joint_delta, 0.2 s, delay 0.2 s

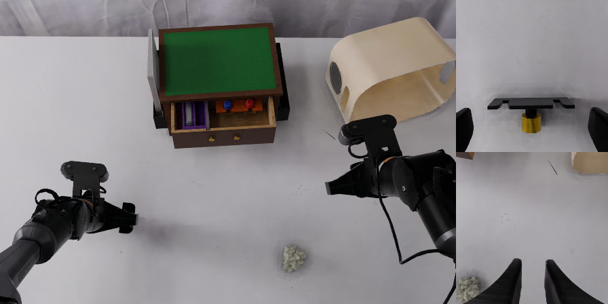R joints 6 84 -67 1 54 -1, 338 -211 201, 40 10 -91, 25 -97 0, 19. L joints -10 93 -40 -3 18 0, 320 255 47, 38 -4 -93, -9 -100 0, 93. Camera -9 8 972, 45 1 -89, 2 -100 0

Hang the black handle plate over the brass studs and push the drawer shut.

R500500500500500500501 L498537499489461513501
